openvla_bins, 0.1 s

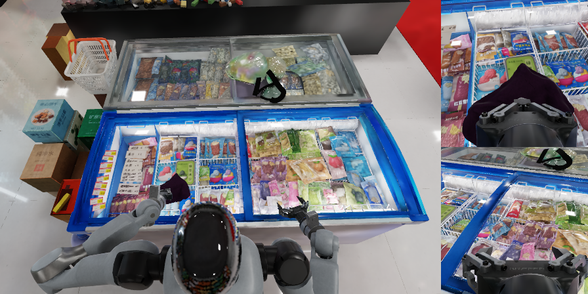R 321 254 1154, -22 -37 90, 95 -27 13, 102. L -273 225 1268, 9 -14 99, 99 9 -7, 0. Camera 1480, -2 -53 -85

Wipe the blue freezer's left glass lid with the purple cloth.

128 128 128 128 128 128 255 128 128 134 127 128 128 0
